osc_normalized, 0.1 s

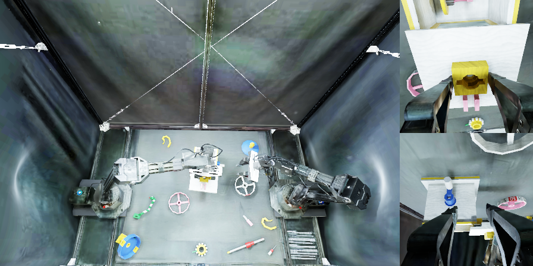R 126 -190 130, 7 56 -83, -99 10 -2, 35. L 79 -12 148, 0 -2 -100, -11 -99 2, 44. Camera -230 48 1236, 46 -3 -89, 0 -100 3

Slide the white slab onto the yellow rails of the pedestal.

[0.000, 0.000, 0.000, 0.000, 0.000, 0.000, -0.16, -0.001, 0.004, -0.004, 0.000, 0.000, 0.000, 0.01]
